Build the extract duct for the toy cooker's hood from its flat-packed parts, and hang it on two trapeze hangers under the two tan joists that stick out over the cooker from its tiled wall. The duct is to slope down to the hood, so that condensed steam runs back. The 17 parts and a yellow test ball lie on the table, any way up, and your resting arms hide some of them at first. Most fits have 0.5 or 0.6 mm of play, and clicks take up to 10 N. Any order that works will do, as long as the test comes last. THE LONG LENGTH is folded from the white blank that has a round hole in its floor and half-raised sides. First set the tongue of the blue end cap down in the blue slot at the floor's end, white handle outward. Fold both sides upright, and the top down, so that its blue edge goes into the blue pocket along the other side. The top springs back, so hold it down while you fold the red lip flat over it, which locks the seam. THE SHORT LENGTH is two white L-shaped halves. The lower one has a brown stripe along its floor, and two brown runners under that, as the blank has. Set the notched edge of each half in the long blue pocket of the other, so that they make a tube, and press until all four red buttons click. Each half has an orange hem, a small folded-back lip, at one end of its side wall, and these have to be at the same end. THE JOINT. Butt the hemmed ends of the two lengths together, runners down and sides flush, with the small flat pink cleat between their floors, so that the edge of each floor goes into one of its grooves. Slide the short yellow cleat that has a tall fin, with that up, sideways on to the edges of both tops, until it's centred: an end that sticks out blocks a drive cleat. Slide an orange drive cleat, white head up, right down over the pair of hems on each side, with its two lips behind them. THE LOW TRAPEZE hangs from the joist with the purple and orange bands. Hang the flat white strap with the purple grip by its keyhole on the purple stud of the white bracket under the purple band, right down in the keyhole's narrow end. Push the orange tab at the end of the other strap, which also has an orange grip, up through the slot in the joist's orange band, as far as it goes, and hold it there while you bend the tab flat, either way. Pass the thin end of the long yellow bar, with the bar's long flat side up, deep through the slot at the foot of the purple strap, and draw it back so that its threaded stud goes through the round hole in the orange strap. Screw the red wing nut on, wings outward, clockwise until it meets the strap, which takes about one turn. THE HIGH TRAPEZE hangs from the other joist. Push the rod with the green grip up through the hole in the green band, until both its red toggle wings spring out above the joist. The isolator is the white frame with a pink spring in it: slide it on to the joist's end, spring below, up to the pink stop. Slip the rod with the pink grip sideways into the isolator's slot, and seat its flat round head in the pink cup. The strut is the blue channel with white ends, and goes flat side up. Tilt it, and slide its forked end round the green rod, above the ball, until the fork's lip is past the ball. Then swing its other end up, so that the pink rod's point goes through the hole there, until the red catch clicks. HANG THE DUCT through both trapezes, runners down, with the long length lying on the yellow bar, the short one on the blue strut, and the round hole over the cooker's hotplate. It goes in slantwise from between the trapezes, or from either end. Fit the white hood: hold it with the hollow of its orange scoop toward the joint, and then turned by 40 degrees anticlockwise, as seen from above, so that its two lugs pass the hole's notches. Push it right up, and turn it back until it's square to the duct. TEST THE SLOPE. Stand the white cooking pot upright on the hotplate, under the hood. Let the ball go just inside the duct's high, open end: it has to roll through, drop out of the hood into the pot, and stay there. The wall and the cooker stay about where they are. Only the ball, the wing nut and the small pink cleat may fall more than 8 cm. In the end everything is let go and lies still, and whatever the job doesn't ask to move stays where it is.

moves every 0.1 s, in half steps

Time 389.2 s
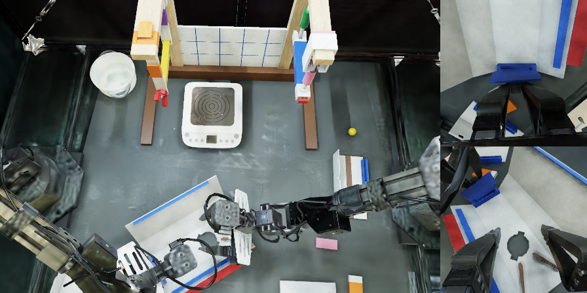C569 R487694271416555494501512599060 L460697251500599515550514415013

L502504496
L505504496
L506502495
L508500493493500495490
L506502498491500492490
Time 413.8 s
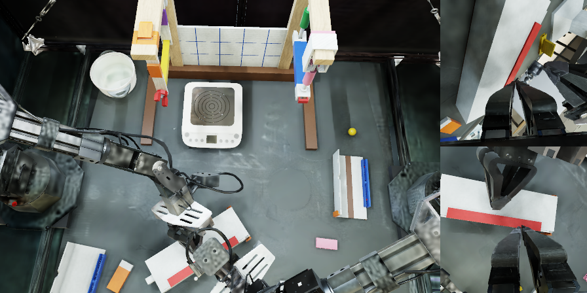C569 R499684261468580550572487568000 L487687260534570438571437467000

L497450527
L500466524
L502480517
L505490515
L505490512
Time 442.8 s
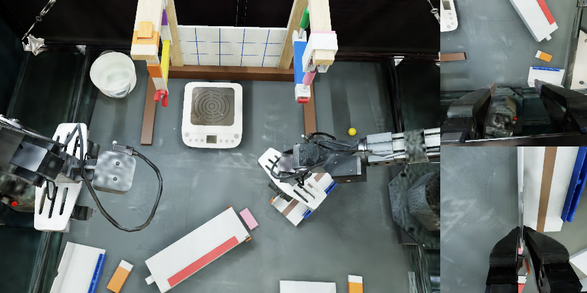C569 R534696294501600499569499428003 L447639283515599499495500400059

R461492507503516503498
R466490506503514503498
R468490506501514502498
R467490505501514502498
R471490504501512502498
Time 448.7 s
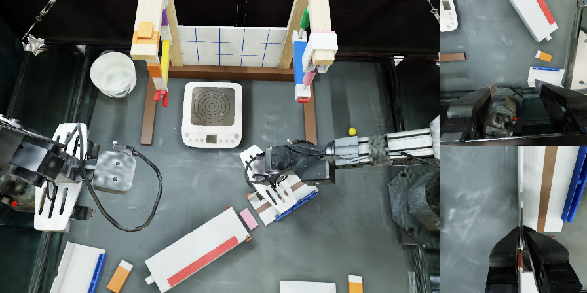C569 R522700296499600503552503415004 L447639283515599499495500400059

R500498500500500500514
R500498500500500500510
hold
R499496498
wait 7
R496496501
hold
hold
hold
hold
hold
R499472498 L489518491505514506492
R500448500 L477532480511528509492
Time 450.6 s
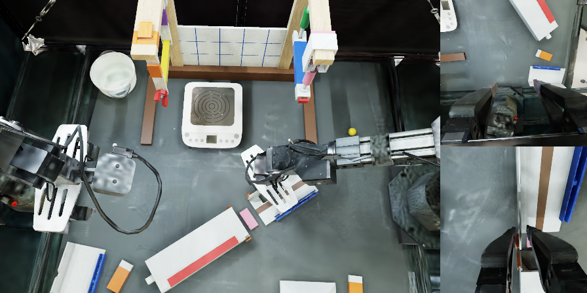C569 R523699296500600503553502415015 L447639282515599499493500400056

R503438497501490502508 L469546474515538514486
R508442493503478503508 L468548472516542512490
R515454490504466502515 L468548475516542512485
R519462486504460502511 L468548475516542512490
R525470486506458500517 L469548474516542512486
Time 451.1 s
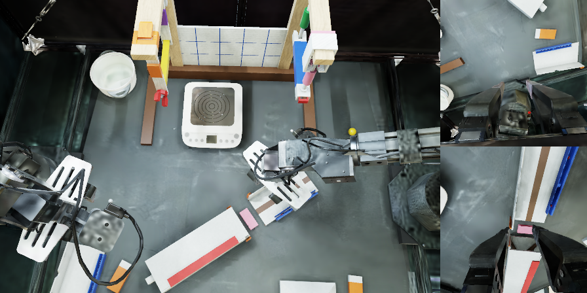C569 R525686294497600504568505427035 L440650275506600508460510409031

R531474487504456499512 L468548475516542512490
R532476488506456498517 L468548475516542512493
R534478487506456498511 L469548477516540512500
R534478487506456498511 L469548477518540511500
R531478487504456499507 L468546478516540512500
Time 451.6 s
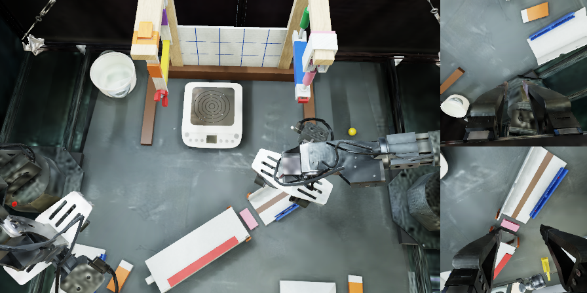C569 R531679291495600506589508455058 L433660269501598519432514428023

R532480488506456498500 L466546476516542512500
R531478489506458498500 L468548478516542512500
R532480488505456496500 L469548477516542512500
R532480488506456498500 L469546477518542511500
R531480489506456498500 L469546477516540510500
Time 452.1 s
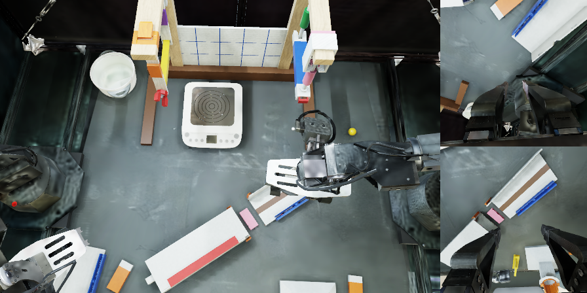C569 R537672289492599507599509487060 L426670263500595530412514455023

R531480487506456498500 L469546477515540511500
R529480488506456498500 L467546481516542512500
R531480489506458498500 L469546479516542512500
R529482488505456496500 L468544478518542511500
R529482488505456496500 L469544477515540511500
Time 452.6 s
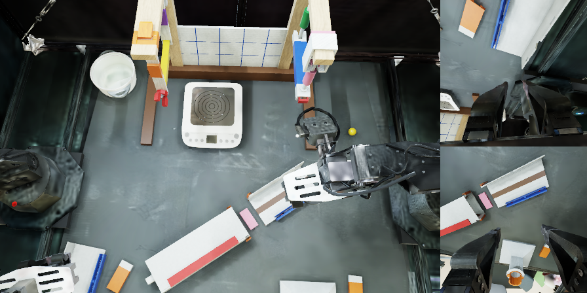C569 R542665286490599507598509518060 L419679258502592540402510483023

R529482488505458496500 L469544479516540512500
R528480486506456498500 L469546479516540512500
R528482486506456498500 L470544478515542511500
R528482486506456498500 L469542477515542511500
R526482488506456498500 L480526483511526506500
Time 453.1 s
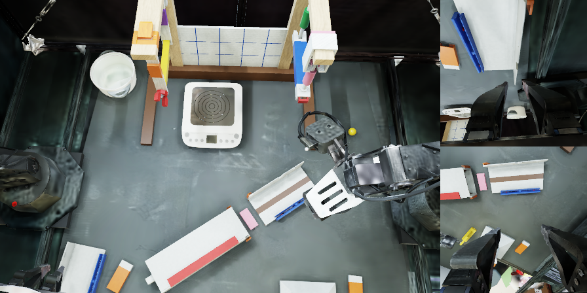C569 R549658283486599507585508553060 L412691253508586550401499517023

R528482486505456496500 L492508491504512502500
R526482488505458496500 L500498494
R525482486505458496500 L502496496
R524480485506456498500 L502496499
R522480486506456498500 L502496499
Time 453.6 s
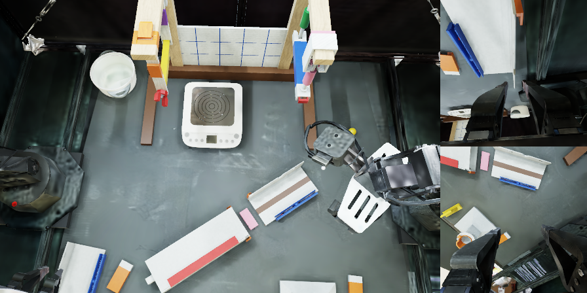C569 R555652281485599505562505578060 L411691252509586551402499520023

R521478484504456499500 L502496499
R519476486504456499500
R518474484504458499500 L500496497
R518472484504458499500
R508482488503472500500
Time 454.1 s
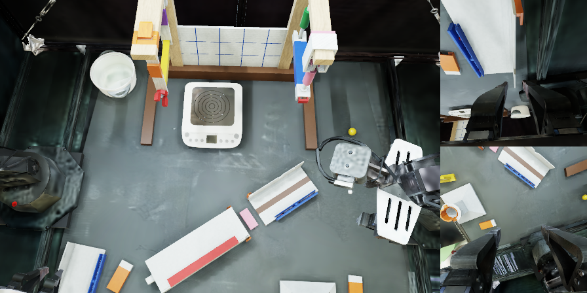C569 R561646278484599504534502594060 L411691252509586550402499520023

R505486488503474500500
R504484489503474500500
R505484488502474499500
R499490490500482500500
R498492491500484500500
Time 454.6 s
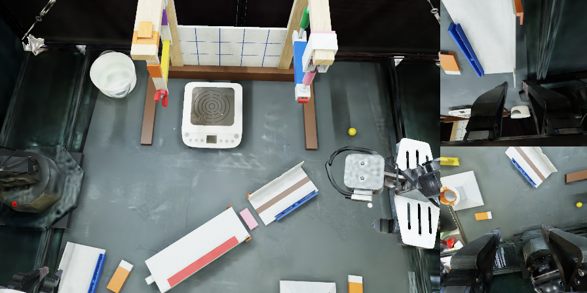C569 R564642277483599502518501598060 L411691252509586550402499520023

R498492491502484499500
R499492490502482499500
R499490490502482499500
R499490490502482499500
R498496491502488499500
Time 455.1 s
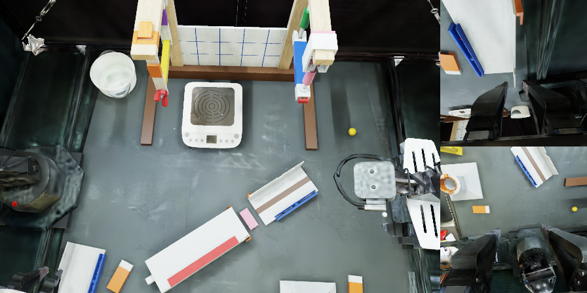C569 R566640276483599502506499600060 L411691252509586550402499520023

R492500491500492500500
R490502495
R489502496
R488502495
R489504496
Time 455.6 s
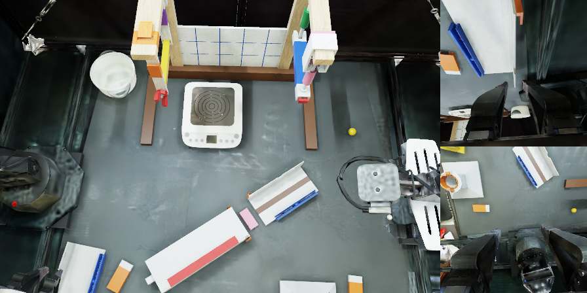C569 R566639275483599501504499600060 L411691252509586550402499520023

R489504496
R492504497
R496502498
hold
hold
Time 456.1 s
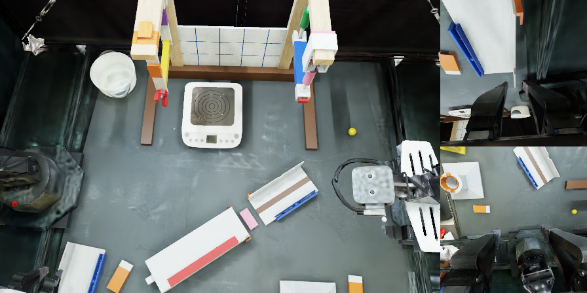C569 R565640275483599501504499600060 L411691252509586550402499520023

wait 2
L501514507
L502530517
L502528517
L503528521501498502500
L503530524
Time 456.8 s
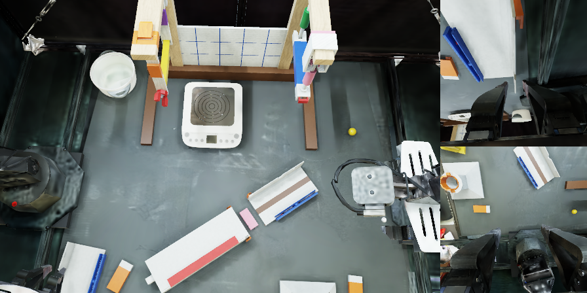C569 R565640275483599501504499600060 L411694253510587548402499521023

L504530526
L501522520
L503520519
L502520517
L503522519
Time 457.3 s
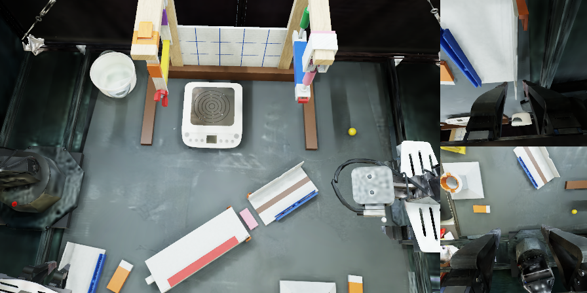C569 R565640275483599501504499600060 L412699255509587548402499521023

L501522520
L503520521
L501518520
L502514517
L502510514
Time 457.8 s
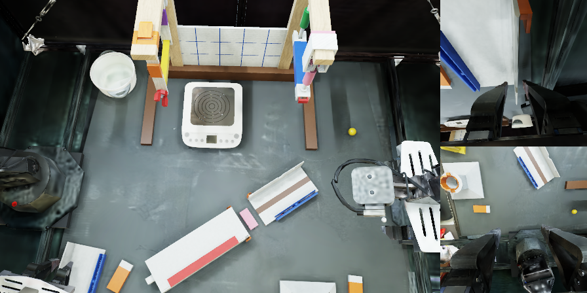C569 R565640275483599501504499600060 L412701256509587548402499521023

L501506513
L501506513
L501506513
L501506513
L501504510
L500502506
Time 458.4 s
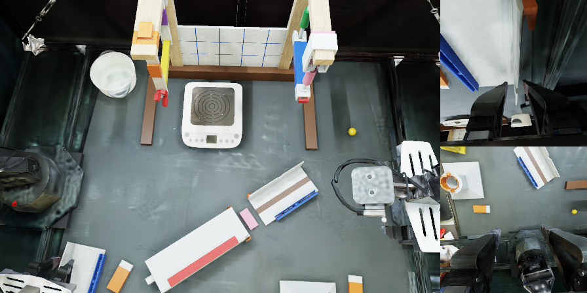C569 R565640275483599501504499600060 L412702257509587549402499520023

hold
hold
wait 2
L500500500501500502484
L500500500500502500484
L500500500500500500493
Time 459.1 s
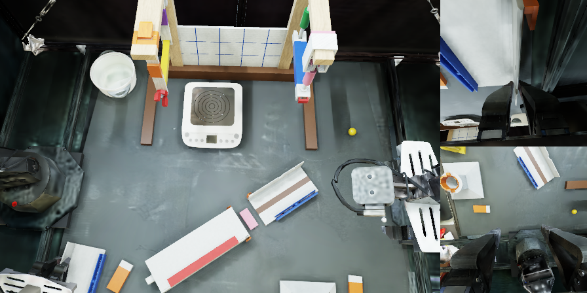C569 R565640275483599501504499600060 L412702258509586550402498520005

hold
hold
hold
L500500500498502501495
L500500500498502501495
hold
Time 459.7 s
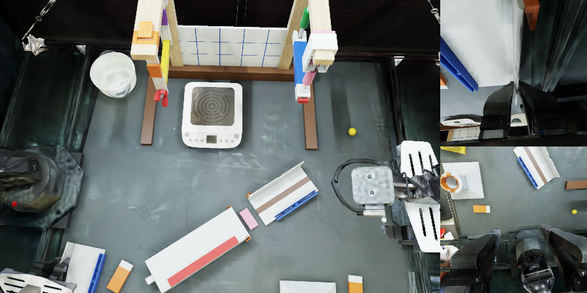C569 R565640275483599501504499600060 L412702258509586550402498520003

hold
hold
hold
hold
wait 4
R488502495502490509487 L503474500
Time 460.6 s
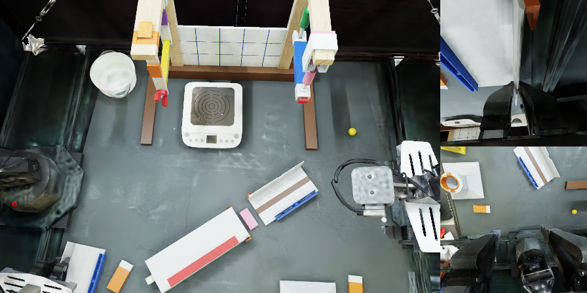C569 R565640275483599501504499600060 L412702258509587549402498520003

R474502488503478519487 L504450499
R464512481502470527479 L520442499491496489497
R462524478499468530486 L536448495480494477497
R457540471497472530479 L551456495474492470498
R452546470494474532485 L558464500471490467498
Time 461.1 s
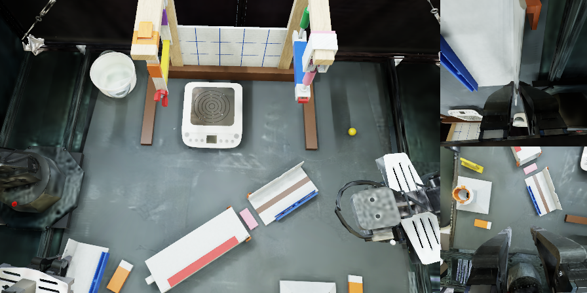C569 R555643270462592495481498598025 L418691258518590540402512518003

R450554470492478533491 L559466501471490467497
R447556472492480536500 L559466501470492465497
R445556476490486538500 L562466501470492465497
R443554480490490540500 L561466500471492467498
R444550490490494540500 L562466501471490467497
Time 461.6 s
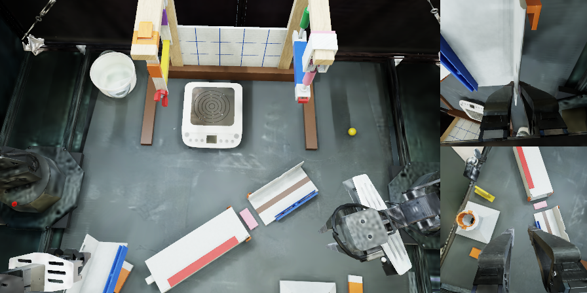C569 R544653264440578483468496595020 L430685259536591522407536507003

R445546500493496541500 L561468503471490467497
R447540512496500541500 L561468500471492467497
R449534518499504541500 L562466499471492464497
R452526524501506541500 L562466501473492465497
R456520525504506541500 L561466500471492467497
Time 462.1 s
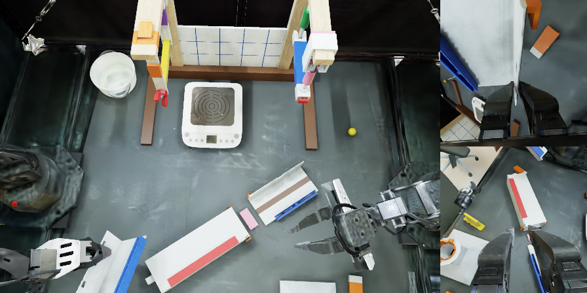C569 R530659265416551480469486594020 L444677260559580504420559488003

R461512528506506540500 L562464499471492467497
R465508530506506540500 L561466500471492467497
R470502529507506539500 L562464499473494465497
R471498528509504540500 L560464498471494467497
R474494522511502540500 L561464497471494467497
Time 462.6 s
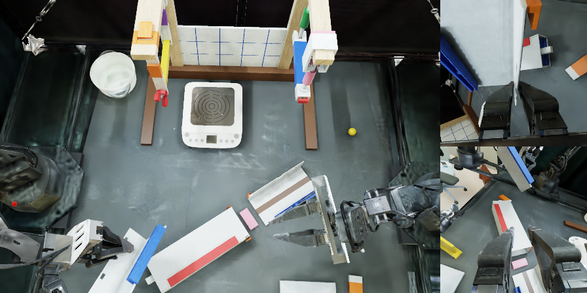C569 R521657269404522484477471593020 L458669261578563492439572467003

R479492518513502539500 L561466500473494465497
R482492510513500539500 L560466498474494467497
R484490506511498540500 L560466496475496466497
R486492502510496539500 L560470498477496467497
R489492499510494539500 L560468498477496467498
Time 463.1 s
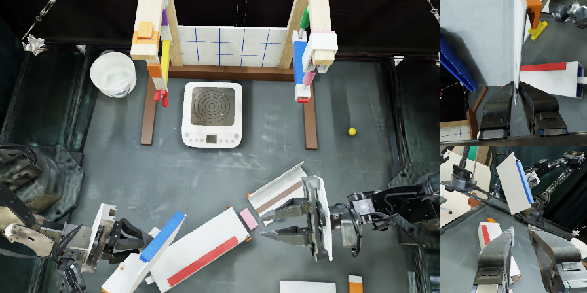C569 R516654269402493482487457589020 L471662262591538486461574446003

R491492492509492540500 L558466497477496467498
R489490488507490542500 L560466498475494466498
R495492491502494527500 L560464498475494466498
R500496500501498513500 L561462497475494466498
R502498506 L561458494474494464498
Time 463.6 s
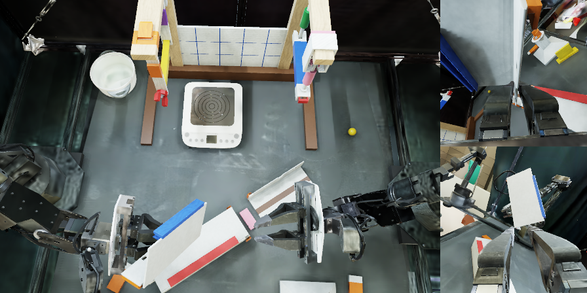C569 R514653267407473476492451587020 L483655264598513487482568429003

R504500505 L563454493472494461498
R502500506 L543466492482498473498
R502500506 L539466493482498476498
R502500506 L539470493480498477498
R502500506 L540468494479496476498
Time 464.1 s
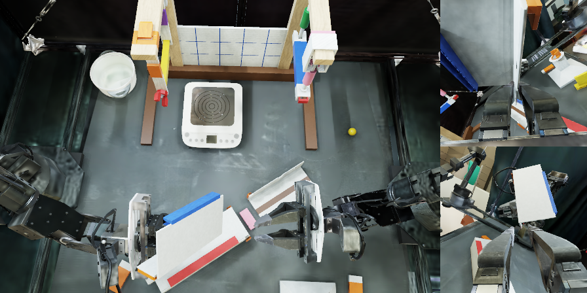C569 R514653267407473476492450587020 L492650264599493491497559420003

L526476493486498483498
L522478492488500486498
L522480492488500486498
L523478496487498485498
L522478494488500486497
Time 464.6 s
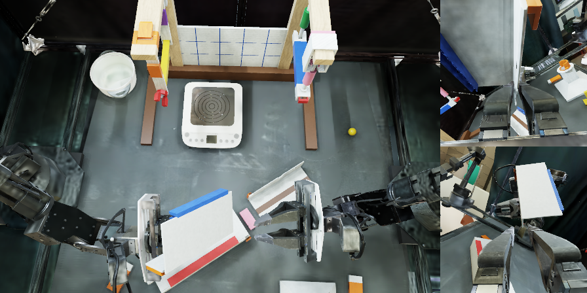C569 R514653267407473476492451587020 L496647264599484494503554416003

L520480493488500486498
L520480493488500486497
L518480493488500486498
L513484494492500491497
L508488493495500494497
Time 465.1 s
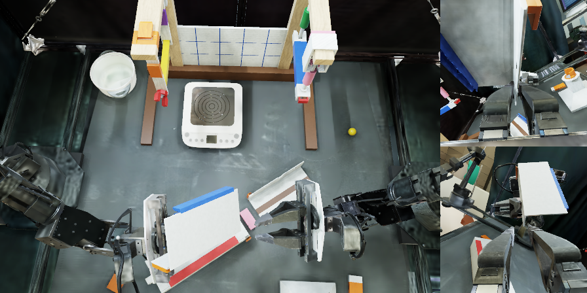C569 R514653268407473476492451587020 L499645265598478496507549413003

L506488495495500494498
L505490493496502495497
L505488493496502495498
L505490493496502495498
L502492493
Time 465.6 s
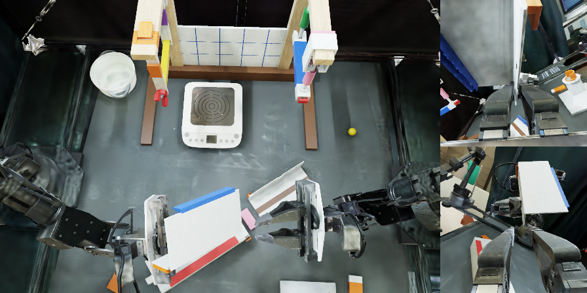C569 R514653268407473476492451587020 L499645264597477496508548413003

L500496494
hold
hold
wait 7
R486496502
R474492504
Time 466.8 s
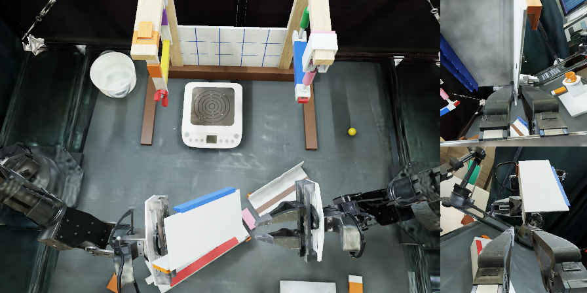C569 R513653268407473476492451587020 L499644264597476496508548412003

R464488505501498502500
R460486509
R470492505
R473494502501498502500
R472496501
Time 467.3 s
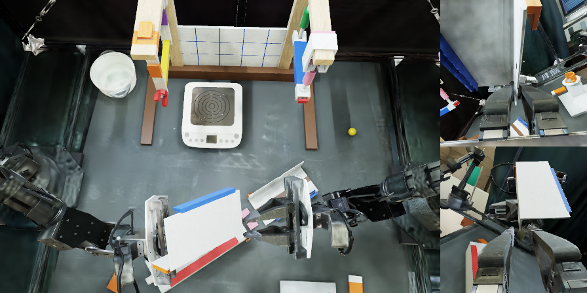C569 R508650268407472475491450586020 L499644264597476496508548412003

R470498502
R477500504
R480500501
R479500497
R476500497
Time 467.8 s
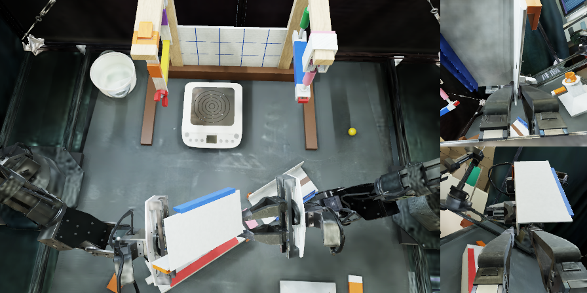C569 R504649269407472475491450586020 L499644264597476496508548412003

R476498497
R479500497
R485502498
R487502498
R490502498
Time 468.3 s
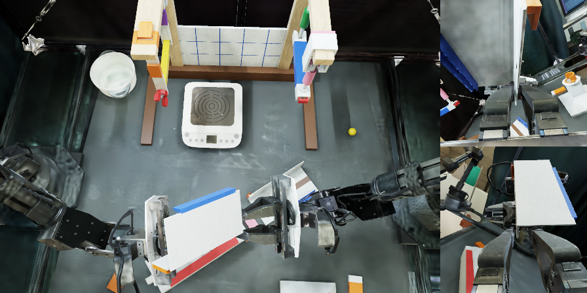C569 R503649269407472475491450586020 L499644264597476496508548412003

R492504497
R492502499
R493500498
R496500498
hold
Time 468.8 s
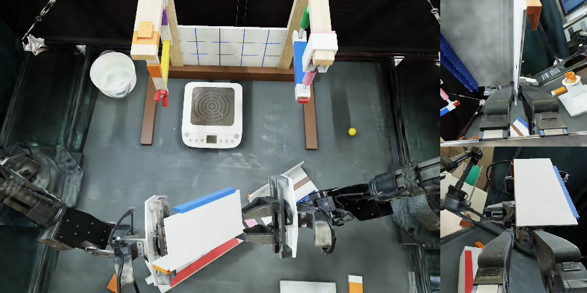C569 R501649269407473475492450586020 L499644264597476496508548412003

hold
hold
hold
R500500500500500503488
R502500499501500502488
R502500499501500502495
